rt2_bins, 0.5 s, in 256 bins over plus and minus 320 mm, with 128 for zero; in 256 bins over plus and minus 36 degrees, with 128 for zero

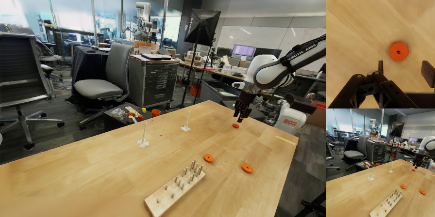R 606 -227 58, 0 0 -100, -70 72 0, 60. Camera 380 560 399, 67 -60 -45, -61 -78 12

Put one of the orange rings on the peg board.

0 127 126 122 128 128 128 80
